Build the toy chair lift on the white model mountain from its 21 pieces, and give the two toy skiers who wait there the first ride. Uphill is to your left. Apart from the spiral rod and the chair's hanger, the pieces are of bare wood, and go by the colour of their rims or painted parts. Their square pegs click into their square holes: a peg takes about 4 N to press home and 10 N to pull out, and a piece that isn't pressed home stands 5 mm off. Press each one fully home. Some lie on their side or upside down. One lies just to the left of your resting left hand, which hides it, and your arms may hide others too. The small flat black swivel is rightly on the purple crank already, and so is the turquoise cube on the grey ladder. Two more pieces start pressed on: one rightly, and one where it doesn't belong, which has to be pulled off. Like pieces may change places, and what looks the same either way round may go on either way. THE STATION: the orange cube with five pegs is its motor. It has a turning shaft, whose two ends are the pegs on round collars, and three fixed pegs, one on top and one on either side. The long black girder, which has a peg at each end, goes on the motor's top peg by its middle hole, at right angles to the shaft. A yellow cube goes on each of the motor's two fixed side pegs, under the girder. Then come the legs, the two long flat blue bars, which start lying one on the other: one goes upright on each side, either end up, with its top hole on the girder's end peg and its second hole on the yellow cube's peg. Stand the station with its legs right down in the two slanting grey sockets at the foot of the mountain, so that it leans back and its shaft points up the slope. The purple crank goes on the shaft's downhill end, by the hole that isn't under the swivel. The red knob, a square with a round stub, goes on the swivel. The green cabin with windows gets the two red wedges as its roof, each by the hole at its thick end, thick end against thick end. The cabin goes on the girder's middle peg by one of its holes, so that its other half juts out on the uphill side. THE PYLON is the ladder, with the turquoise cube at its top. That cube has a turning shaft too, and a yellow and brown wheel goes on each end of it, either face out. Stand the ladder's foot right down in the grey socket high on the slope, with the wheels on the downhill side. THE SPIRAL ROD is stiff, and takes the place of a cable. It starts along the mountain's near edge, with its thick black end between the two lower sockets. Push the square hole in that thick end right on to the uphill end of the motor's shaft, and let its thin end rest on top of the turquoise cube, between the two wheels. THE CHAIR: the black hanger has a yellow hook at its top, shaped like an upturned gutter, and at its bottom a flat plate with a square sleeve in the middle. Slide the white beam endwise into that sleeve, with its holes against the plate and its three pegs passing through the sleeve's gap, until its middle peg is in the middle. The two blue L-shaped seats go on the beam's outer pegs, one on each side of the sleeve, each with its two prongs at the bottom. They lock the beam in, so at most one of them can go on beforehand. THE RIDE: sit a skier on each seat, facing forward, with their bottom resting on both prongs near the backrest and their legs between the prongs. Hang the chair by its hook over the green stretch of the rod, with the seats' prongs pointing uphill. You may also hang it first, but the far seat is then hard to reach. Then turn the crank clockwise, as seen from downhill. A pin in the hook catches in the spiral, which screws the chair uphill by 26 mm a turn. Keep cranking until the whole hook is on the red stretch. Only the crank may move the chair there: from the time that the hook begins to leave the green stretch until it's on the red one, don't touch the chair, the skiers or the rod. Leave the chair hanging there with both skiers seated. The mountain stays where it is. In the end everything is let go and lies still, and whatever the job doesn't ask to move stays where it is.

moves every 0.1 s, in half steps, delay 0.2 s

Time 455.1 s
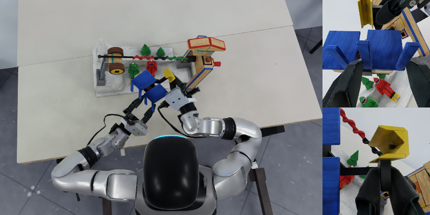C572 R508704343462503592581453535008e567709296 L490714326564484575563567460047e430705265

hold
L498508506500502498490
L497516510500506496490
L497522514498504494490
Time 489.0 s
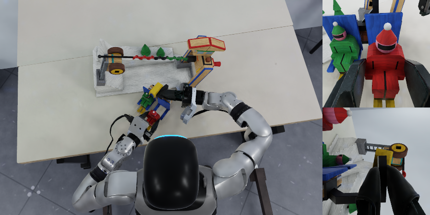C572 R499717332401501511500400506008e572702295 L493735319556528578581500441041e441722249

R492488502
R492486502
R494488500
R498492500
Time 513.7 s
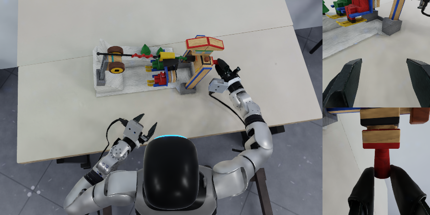C572 R551731370456506589526406520018e575710288 L490735316556527578582497442052e437717246

hold
hold
hold
hold
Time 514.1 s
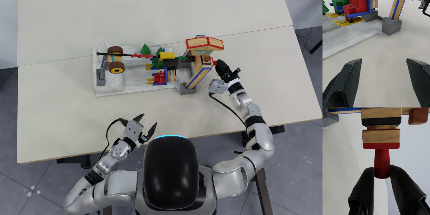C572 R551731369456506589526406520018e576710287 L490735316556527578582497442052e437717246

hold
hold
hold
R503498486
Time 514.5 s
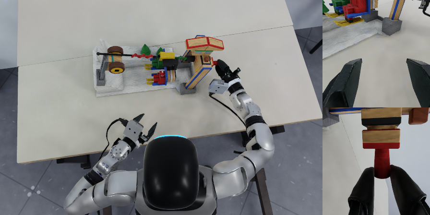C572 R551731369455507589527406520018e576710286 L490735316556527578582497442052e437717246

R505494474
R508486466
R510478466
R514468469
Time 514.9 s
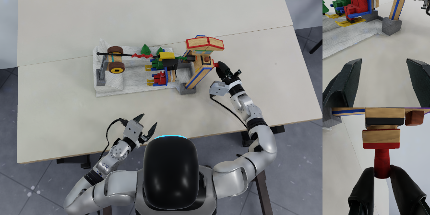C572 R552731367455507589527406521018e578709284 L490735316556527578582497442052e437717246

R515458473
R517452487
R516450499
R515450515
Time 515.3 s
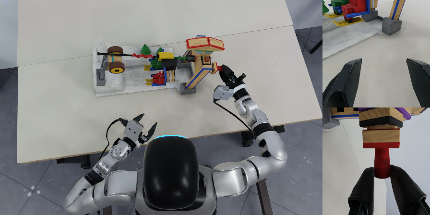C572 R554726361455508589526406522018e583706279 L490735316556527578582497442052e437717246

R517448525
R514454539506504500490
R512460545506504500490
R508482546
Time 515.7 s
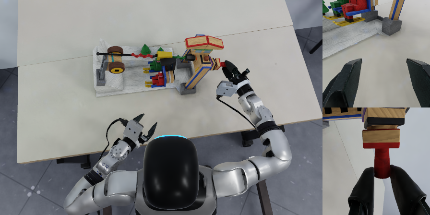C572 R555719363454508589526406522018e584703280 L490735316556527578582497442052e437717246

R504496546
R500510546
R498518542
R496528534
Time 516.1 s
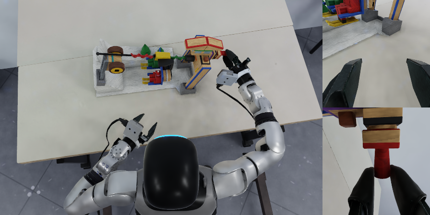C572 R555716372455506589528406521018e580703286 L490735316556527578582497442052e437717246

R495534528
R493540516
R494544508
R494542494
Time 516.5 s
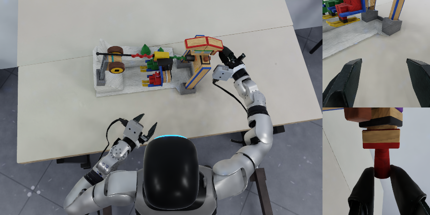C572 R552721377455507589528406521018e573706293 L490735316556527578582497442052e437717246

R495544486
R496536472
R494536464
R498520458
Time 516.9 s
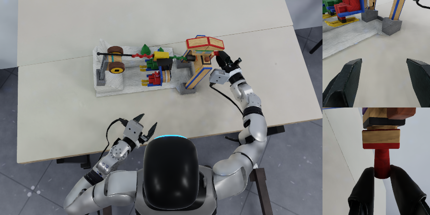C572 R551728376456506589528406520018e571708293 L490735316556527578582497442052e437717246

R502508456
R504498454
R506488456
R510476462
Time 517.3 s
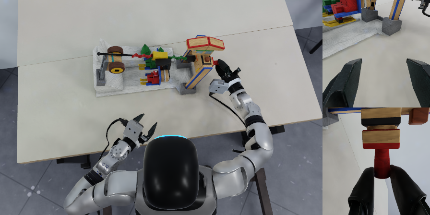C572 R551731369455506589527406520018e576710286 L490735316556527578582497442052e437717246

R512468467
R513462479
R515456487
R516452501
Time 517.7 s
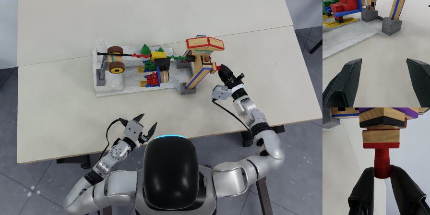C572 R553727362455507589526406520018e581707280 L490735316556527578582497442052e437717246

R517448511
R517452525e497494510
R516448537e493498520
R514458547504504502490
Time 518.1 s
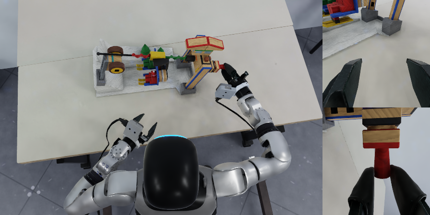C572 R555722362454509589526406523018e584704279 L490735316556527578582497442052e437717246

R509472549
R504494546
R500508544
R498520540
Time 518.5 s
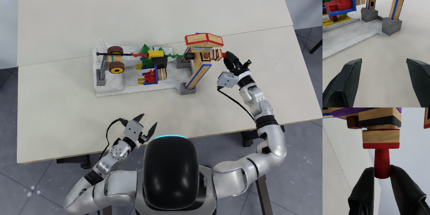C572 R555715370455506589528406521018e581704284 L490735316556527578582497442052e437717246

R496526538
R495534528
R493540520
R494544506
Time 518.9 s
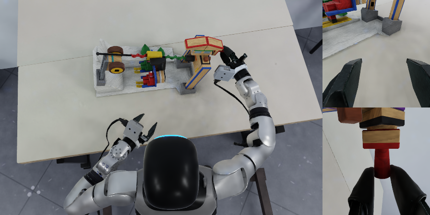C572 R553719376455507589528407522018e574706291 L490735316556527578582497442052e437717246

R494546498
R495540484
R495540476
R495528480
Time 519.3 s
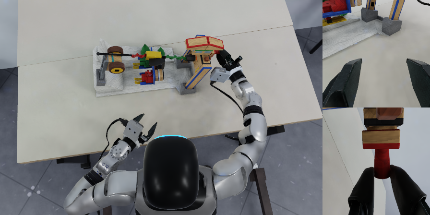C572 R552726377455506589529406520018e570708294 L490735316556527578582497442052e437717246

R497514482
R499512480
R499510478
R499508484
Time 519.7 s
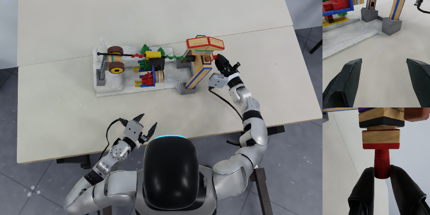C572 R551730374456506589528406520018e571710291 L490735316556527578582497442052e437717246

R501504484
R501504482
R501502484
R502500492
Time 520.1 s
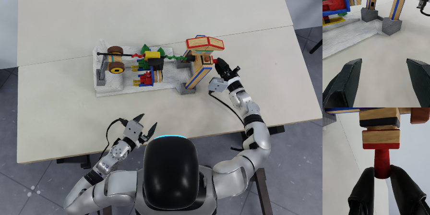C572 R551731371456506589527406520018e574711288 L490735316556527578582497442052e437717246

R502498498
hold
hold
hold
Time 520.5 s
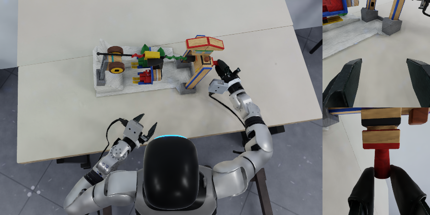C572 R551731369456506589527406520018e575711286 L490735316556527578582497442052e437717246

hold
hold
hold
hold
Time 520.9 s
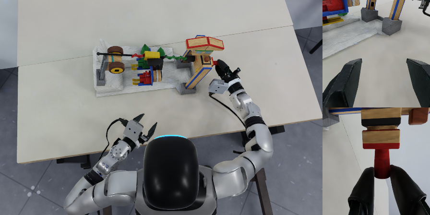C572 R551731369455507589527406521018e575711286 L490735316556527578582497442052e437717246

R503498488
R505496476
R508486468
R510480468
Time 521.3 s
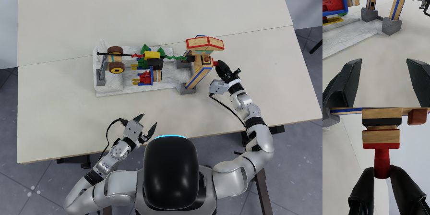C572 R551731368455507589527406521018e576711285 L490735316556527578582497442052e437717246

R512470471
R513462475
R515456487
R516452499
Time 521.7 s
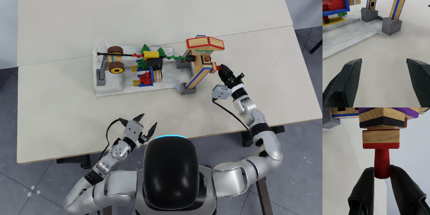C572 R553728362455507589527406521018e581708279 L490735316556527578582497442052e437717246

R515452513
R515452523
R512458535
R512462541
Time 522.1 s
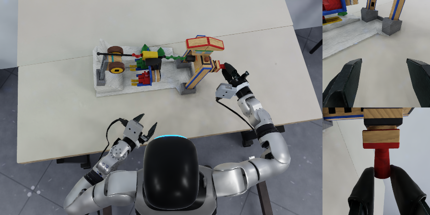C572 R555721362455508589526406522018e583704279 L490735316556527578582497442052e437717246

R508478544
R504492546
R499504548
R498514546
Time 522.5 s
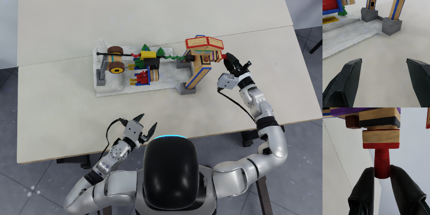C572 R555716369455507589527406521018e581704283 L490735316556527578582497442052e437717246

R496524538
R494530532
R493536522
R491544514
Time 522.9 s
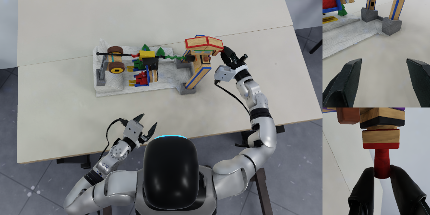C572 R553719376455507589528406521018e574706291 L490735316556527578582497442052e437717246

R492544502
R492546492
R493540480
R492542472
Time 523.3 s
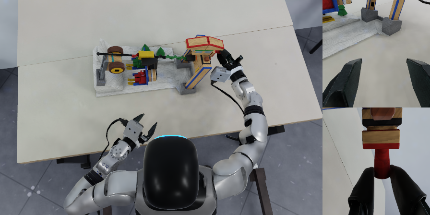C572 R552725377456505589529406520018e570708293 L490735316556527578582497442052e437717246

R492530464
R496518460
R500506458
R502498462
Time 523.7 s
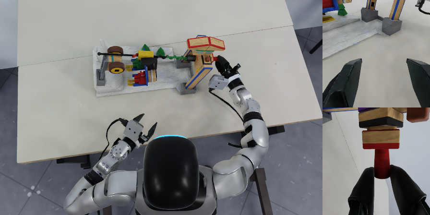C572 R551731372456506589528406520018e573711289 L490735316556527578582497442052e437717246

R501496474
R503488476
R507484472
R509480476
